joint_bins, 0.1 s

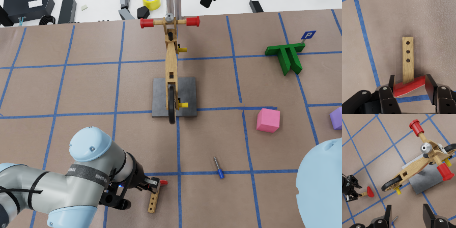R joints 95 -62 38 -58 -68 -55, 606 -88 452, -18 37 -91, 81 -47 -34, 44. L joints -103 -84 -139 -54 74 -177, 257 93 76, -20 -24 -95, 24 93 -29, 44. Camera 179 -17 801, 41 4 -91, -2 -100 -6

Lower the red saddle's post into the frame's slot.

128 128 128 128 128 128 129 126 125 127 133 129 126 87
